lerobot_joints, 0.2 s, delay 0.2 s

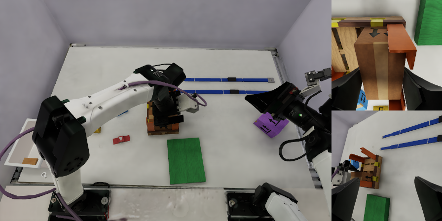R joints -24 57 38 -7 -50 22, 300 -286 215, 83 47 -29, 19 -73 -65, 91. L joints -45 115 96 -60 11 41, 291 21 93, 1 -26 -96, -100 -8 1, 60. Camera 9 3 706, 45 1 -89, 2 -100 -1
{"right_j1.pos": -24.2, "right_j2.pos": 57.4, "right_j3.pos": 37.8, "right_j4.pos": -7.1, "right_j5.pos": -49.8, "right_j6.pos": 21.7, "right_grip.pos": 99, "left_j1.pos": -44.9, "left_j2.pos": 115.5, "left_j3.pos": 96.2, "left_j4.pos": -60.1, "left_j5.pos": 10.7, "left_j6.pos": 41.1, "left_grip.pos": 65}

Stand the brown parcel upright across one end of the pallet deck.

{"right_j1.pos": -24.2, "right_j2.pos": 57.4, "right_j3.pos": 37.8, "right_j4.pos": -7.1, "right_j5.pos": -49.8, "right_j6.pos": 21.7, "right_grip.pos": 100, "left_j1.pos": -46.0, "left_j2.pos": 113.7, "left_j3.pos": 95.1, "left_j4.pos": -60.0, "left_j5.pos": 8.7, "left_j6.pos": 39.6, "left_grip.pos": 52}
